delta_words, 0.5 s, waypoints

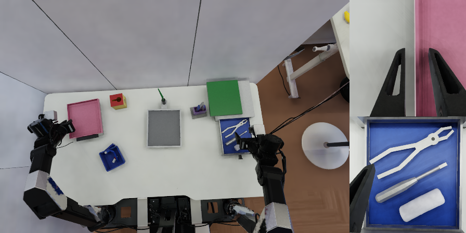R 317 823 92, -5 75 66, 100 1 7, 89. L -542 879 159, -13 76 64, 98 0 19, 24. Camera 960, -1 98 20, 100 1 0

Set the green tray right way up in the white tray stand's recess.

R left 45 down 16 away 18 tipaway 5 ccw 5 tipright 23 close 18 L right 0 open 1
